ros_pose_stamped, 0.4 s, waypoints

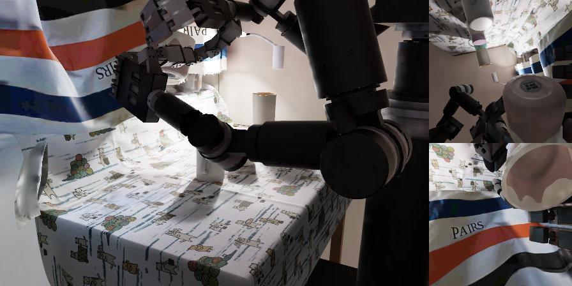R 472 130 344, 76 -1 -65, -44 -74 -51, 63, tips -109 -52 140, -135 -143 135, -95 -145 137, -71 -164 130. L 428 170 312, -34 -94 -1, 85 -30 -43, 114, tips -109 42 144, -159 173 130, -135 195 129, -108 214 121. Camera -87 921 377, 47 -84 -26, -87 -49 0
right_pose: {position: {x: 0.4717, y: 0.1301, z: 0.3442}, orientation: {x: -0.846, y: 0.331, z: -0.391, w: 0.150}}
right_gripper: {position: 0.0633}
right_thumb: {thumb_x: -0.1088, thumb_y: -0.0517, thumb_z: 0.1396}
right_index: {index_x: -0.1346, index_y: -0.1426, index_z: 0.1351}
right_middle: {middle_x: -0.0955, middle_y: -0.1452, middle_z: 0.1371}
right_ring: {ring_x: -0.0714, ring_y: -0.1639, ring_z: 0.1299}
left_pose: {position: {x: 0.4281, y: 0.1704, z: 0.3118}, orientation: {x: 0.480, y: 0.526, z: -0.649, w: 0.268}}
left_gripper: {position: 0.1140}
left_thumb: {thumb_x: -0.1089, thumb_y: 0.0423, thumb_z: 0.1441}
left_index: {index_x: -0.1594, index_y: 0.1727, index_z: 0.1300}
left_middle: {middle_x: -0.1346, middle_y: 0.1950, middle_z: 0.1285}
left_ring: {ring_x: -0.1079, ring_y: 0.2135, ring_z: 0.1211}

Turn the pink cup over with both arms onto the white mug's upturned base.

right_gripper: {position: 0.0616}
right_thumb: {thumb_x: -0.1089, thumb_y: -0.0515, thumb_z: 0.1397}
right_index: {index_x: -0.1347, index_y: -0.1427, index_z: 0.1352}
right_middle: {middle_x: -0.0954, middle_y: -0.1451, middle_z: 0.1371}
left_pose: {position: {x: 0.4533, y: 0.2354, z: 0.3639}, orientation: {x: 0.483, y: 0.529, z: -0.644, w: 0.268}}
left_index: {index_x: -0.1598, index_y: 0.1731, index_z: 0.1298}
left_ring: {ring_x: -0.1079, ring_y: 0.2136, ring_z: 0.1210}
